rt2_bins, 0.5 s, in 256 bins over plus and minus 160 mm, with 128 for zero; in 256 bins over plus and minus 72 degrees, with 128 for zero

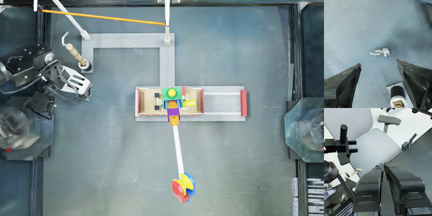R -164 -315 349, -72 53 -44, 62 78 -7, 0. L 115 276 60, -29 -5 -96, 38 91 -17, 55. Camera -3 4 857, 8 2 -100, 1 -100 -2

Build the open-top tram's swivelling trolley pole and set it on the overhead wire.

0 128 128 128 128 128 128 255 124 129 118 127 126 128 6
